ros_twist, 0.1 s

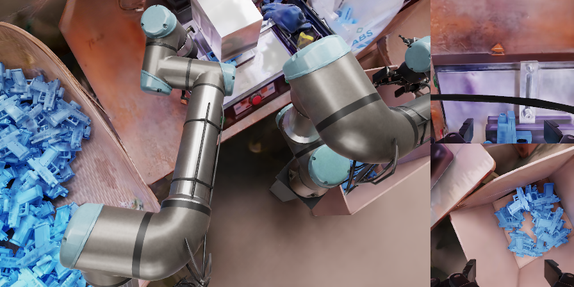R 13 -644 594, 8 24 -97, -81 -56 -21, 87. L 499 -287 640, -9 -27 -96, 95 -30 0, 87. Camera 134 23 1587, 16 -17 -97, -73 -68 0

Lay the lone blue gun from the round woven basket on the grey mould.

right_twist: {linear: {x: 0.000, y: 0.000, z: 0.000}, angular: {x: 0.00, y: 0.00, z: 0.00}}
right_gripper: {position: 0.087}
left_twist: {linear: {x: 0.000, y: 0.000, z: 0.000}, angular: {x: 0.00, y: 0.00, z: 0.00}}
left_gripper: {position: 0.087}
